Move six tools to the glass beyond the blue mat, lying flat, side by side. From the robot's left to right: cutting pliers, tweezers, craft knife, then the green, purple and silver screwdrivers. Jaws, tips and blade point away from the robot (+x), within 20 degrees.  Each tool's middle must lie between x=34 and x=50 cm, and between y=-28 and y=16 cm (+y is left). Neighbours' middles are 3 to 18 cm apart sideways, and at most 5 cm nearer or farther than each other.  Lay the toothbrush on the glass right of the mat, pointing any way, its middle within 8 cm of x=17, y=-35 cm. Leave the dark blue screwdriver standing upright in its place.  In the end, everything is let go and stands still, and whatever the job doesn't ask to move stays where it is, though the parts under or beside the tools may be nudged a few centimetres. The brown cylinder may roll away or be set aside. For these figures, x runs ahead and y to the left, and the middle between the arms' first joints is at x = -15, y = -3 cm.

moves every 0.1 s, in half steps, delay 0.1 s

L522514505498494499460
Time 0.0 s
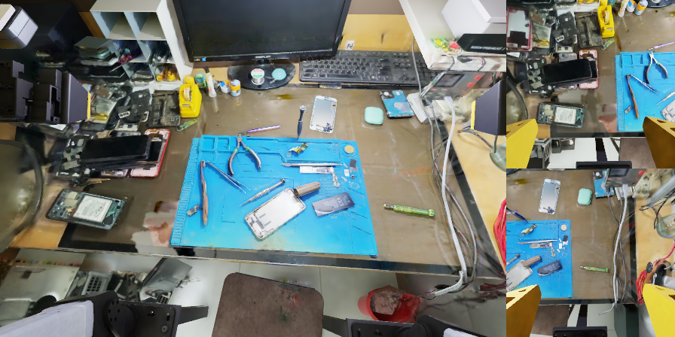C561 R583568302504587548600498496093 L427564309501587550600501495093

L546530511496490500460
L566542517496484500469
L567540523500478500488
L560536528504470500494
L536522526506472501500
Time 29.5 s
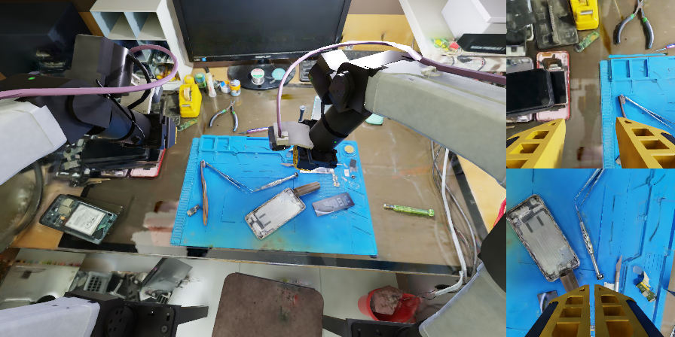C561 R521621315462592496489500599020 L447605327502588548600501495042

R461534492502470496515
R450546491502464496500
R456546497502470496500
R463550505502474496500
R470546513505478496500
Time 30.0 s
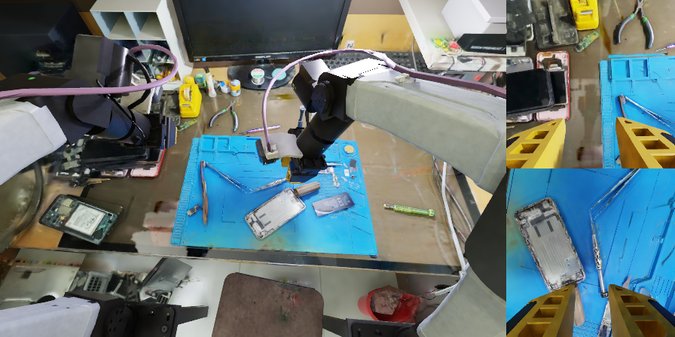C561 R515626311464593489471500596027 L447605327502588548600501495042

R468546517506480497500
R470542518506482497500
R475540521508486498500
R482538524508490498500
R485540524508494498500
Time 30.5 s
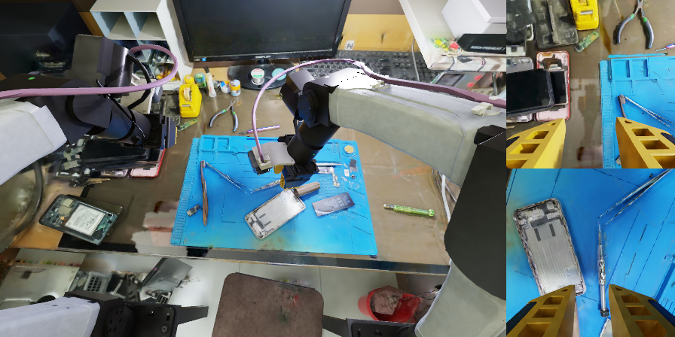C561 R513629310465593487464500593027 L447605327502588548600501495042

R484544521506494497500
R486548517505494496500
R488550514503494495500
R492546511501496494500
R493542510501496494500
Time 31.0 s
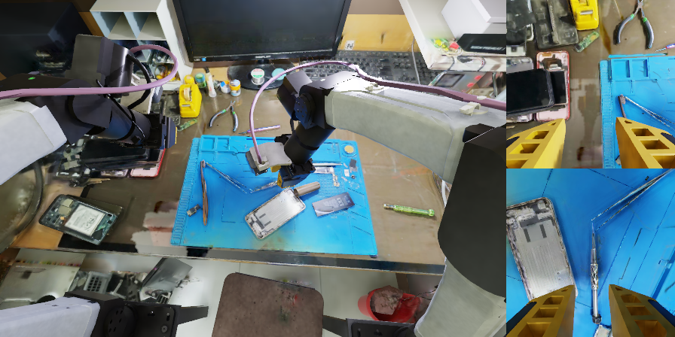C561 R511631312464593488462497592027 L447605327502588548600501495042

R495538509501498494500
R495538509501498494500
R496538507498498495500
R496538507498498495500
R497532505498498495500
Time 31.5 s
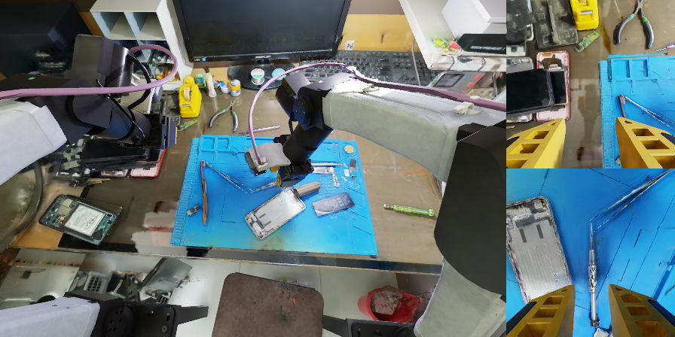C561 R511634312465593487461499592027 L447605327502588548600501495042

R499518506
R501504507
R501498507
R500498504
R500498504
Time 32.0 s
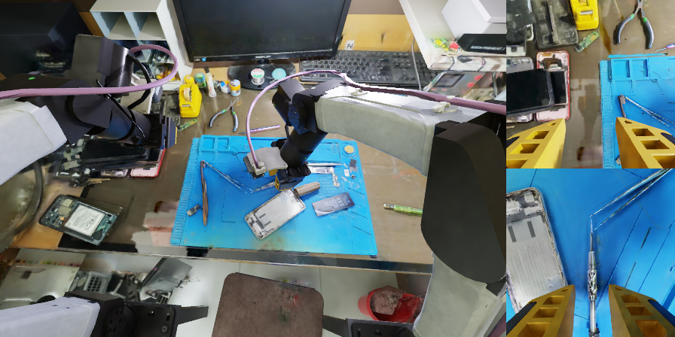C561 R511636312467593487461499592027 L447605327502588548600501495042

hold
hold
hold
hold
hold
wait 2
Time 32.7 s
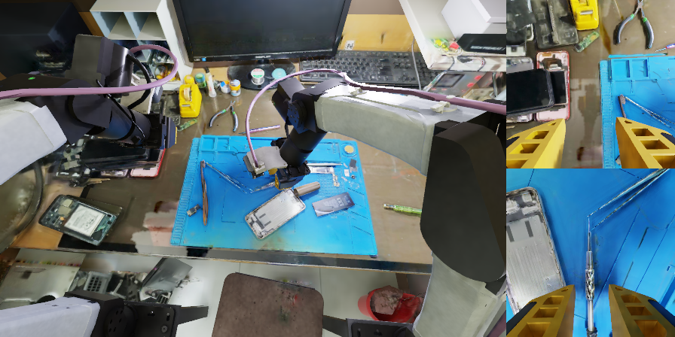C561 R510636313467593488460498592027 L447605327502588548600501495042

hold
R501506498
R501512498
R501512498
R501516498
R501520498
R500518496
